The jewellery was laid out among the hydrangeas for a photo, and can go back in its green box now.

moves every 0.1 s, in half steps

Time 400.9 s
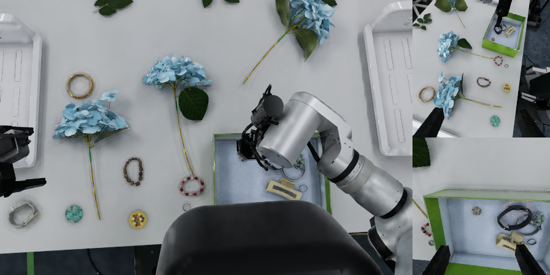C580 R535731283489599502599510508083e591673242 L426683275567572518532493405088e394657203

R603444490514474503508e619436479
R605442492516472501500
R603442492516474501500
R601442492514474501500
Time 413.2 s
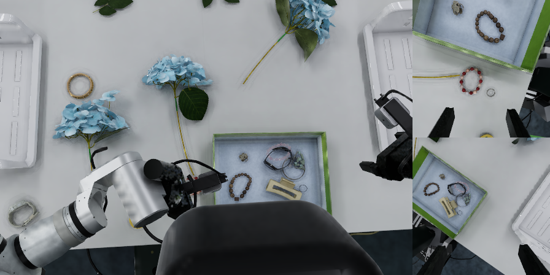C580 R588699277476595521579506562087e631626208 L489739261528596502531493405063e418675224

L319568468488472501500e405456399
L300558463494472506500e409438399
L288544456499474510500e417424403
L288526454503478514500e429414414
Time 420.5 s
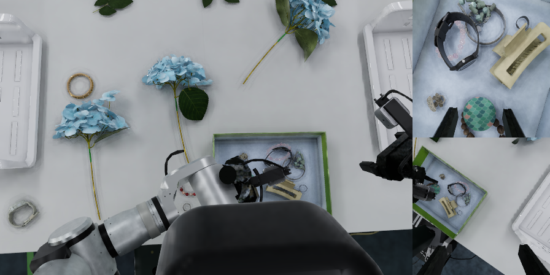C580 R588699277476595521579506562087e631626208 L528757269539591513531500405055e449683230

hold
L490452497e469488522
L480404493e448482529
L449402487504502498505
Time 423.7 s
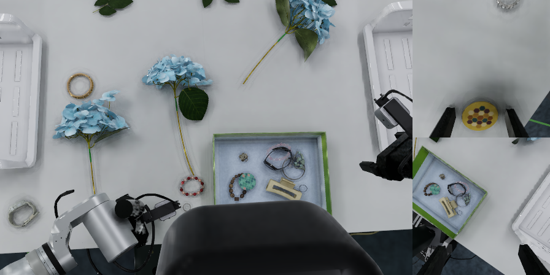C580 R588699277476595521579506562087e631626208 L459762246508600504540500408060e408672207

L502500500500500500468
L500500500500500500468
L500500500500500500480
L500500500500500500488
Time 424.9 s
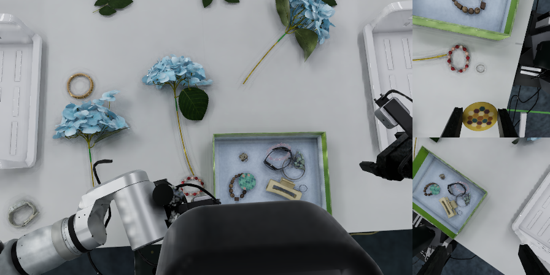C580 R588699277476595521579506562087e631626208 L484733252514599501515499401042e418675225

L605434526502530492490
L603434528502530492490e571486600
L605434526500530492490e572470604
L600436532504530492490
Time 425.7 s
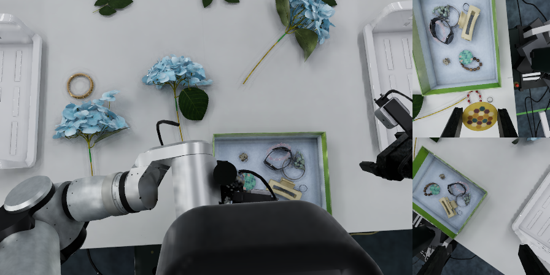C580 R588699277476595521579506562087e631626208 L510717259521598497488500401041e436671247

hold
hold
L504508500e504502500
L516530505498498500490e512508495
L532558510496498498490e523516489
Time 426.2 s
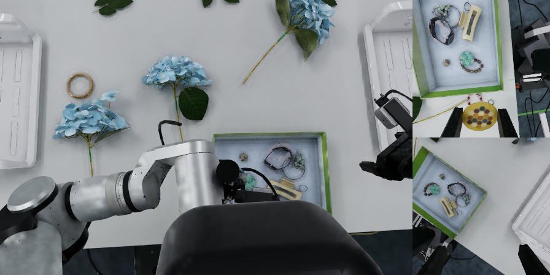C580 R588699277476595521579506562087e631626208 L512721260521598497489499401041e438672247

L539586510496496498490e531522482
L538604508e537524476
L532612504e539524474
L524612499500502502490e539522474
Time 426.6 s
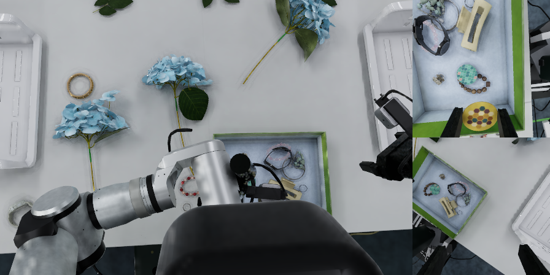C580 R588699277476595521579506562087e631626208 L519742262522597497490499400041e445676242

L516600495502502502490e535518476
L508580492502504502490e529514480
L502550492e519508487
L502520496e508504494
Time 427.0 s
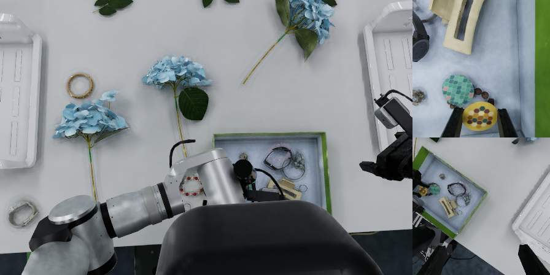C580 R588699277476595521579506562087e631626208 L521756262521598497489500401041e450678239

L502504498
hold
hold
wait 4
L502498500500500500516
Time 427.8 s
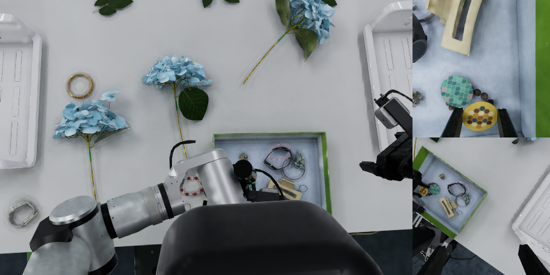C580 R588699277476595521579506562087e631626208 L521756261521598497488500401043e450679239

L502498500500500500516
L502498500500500500512
hold
L496450500e481484525
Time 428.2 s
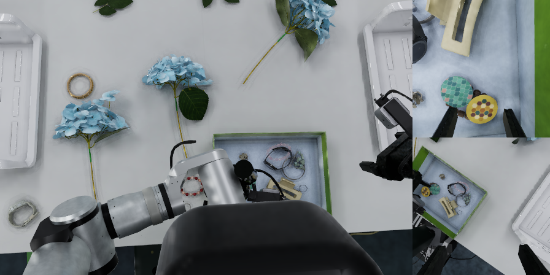C580 R588699277476595521579506562087e631626208 L521754261521598497489499401056e448678239

L490402501e466474536
L452404491504486500484
L419428476504468498484
L400440460500462500489
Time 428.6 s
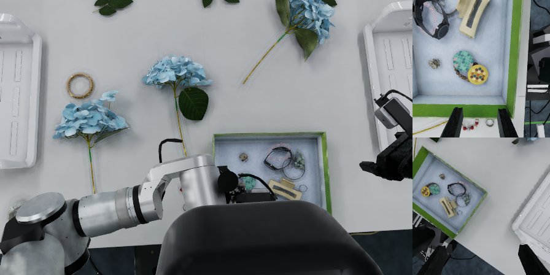C580 R588699277476595521579506562087e631626208 L510737258521598501504501400041e436676240

L402438461500462498500
L441464477500478498500
L476492491500494500500
L496502500
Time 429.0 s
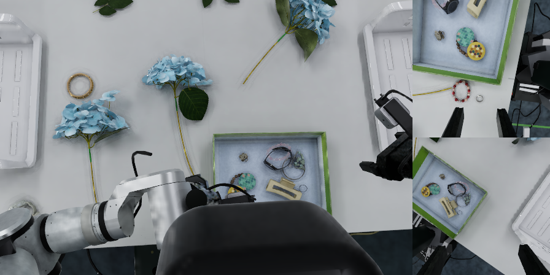C580 R588699277476595521579506562087e631626208 L501730254522597505517501401040e425676233

hold
L494510500500488500500e497506486
L486532497498462496500e491518453
L472556492498436494500e485528411
L451574481498418496500e483528381
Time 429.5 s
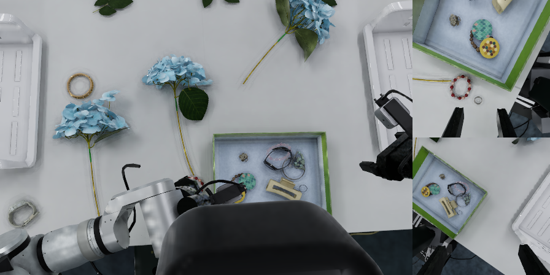C580 R588699277476595521579506562087e631626208 L498736255523597512541501409040e424678225

L438578467496416498500e485520371
L436566460496432500500e488508385
L454544467498456500500e494500422
L481520481500482500500e498500466
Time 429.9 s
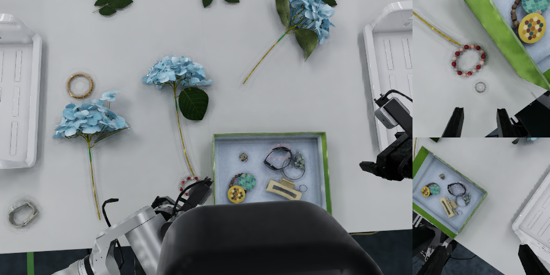C580 R588699277476595521579506562087e631626208 L487748249516596521580500440040e421681204

L494506494
hold
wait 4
L504516506e510504505
L513550519e528514508
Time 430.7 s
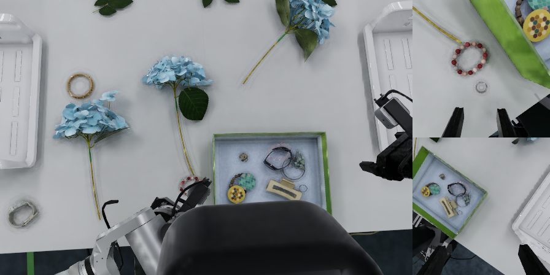C580 R588699277476595521579506562087e631626208 L487752250516596521580500440040e422681203

L523572527e545520511
L519562523e539516510
L509528513e522508507
L504506504
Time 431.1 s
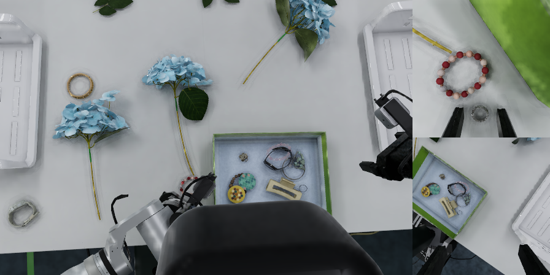C580 R588699277476595521579506562087e631626208 L489761253515597521580500440040e428684204

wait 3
L502500504
L502500504
L502502504
L502502502
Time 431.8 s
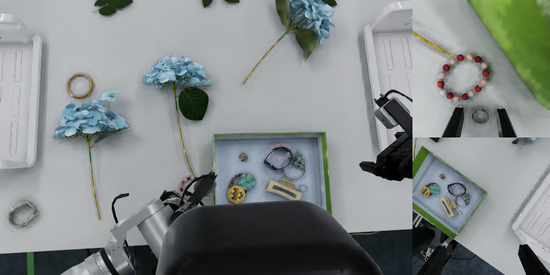C580 R588699277476595521579506562087e631626208 L490761254515596521580500440040e428684205

L502504502
L502506500
L500504500
L500500500
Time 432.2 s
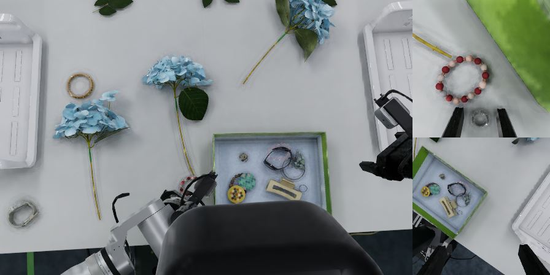C580 R588699277476595521579506562087e631626208 L490762254516596521580500440040e429684205

hold
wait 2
L500500500500500500469
L500500500500500500469
L500500500500500500480
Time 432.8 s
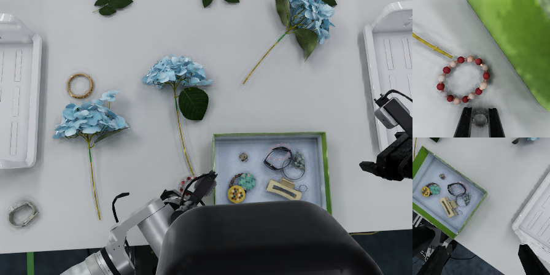C580 R588699277476595521579506562087e631626208 L490762254516596522580500440019e428684205

L500500498500500500489
L489456481500500500490
L478412467498500500490
L516408507504516500490
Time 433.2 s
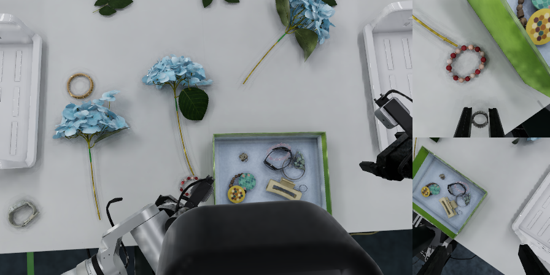C580 R588699277476595521579506562087e631626208 L488753250515597520580500440019e425682203

L555426553510532503490
L582428577514538501490
L582430575514538501490
L580432573512538501490
